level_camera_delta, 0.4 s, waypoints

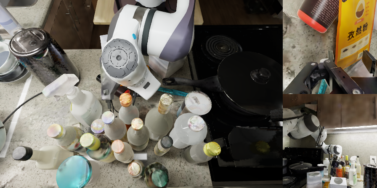R -11 531 326, 8 91 42, -7 -41 91, 55. Camera 592, 0 90 45, 100 0 0

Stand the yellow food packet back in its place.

R503532518500500500501
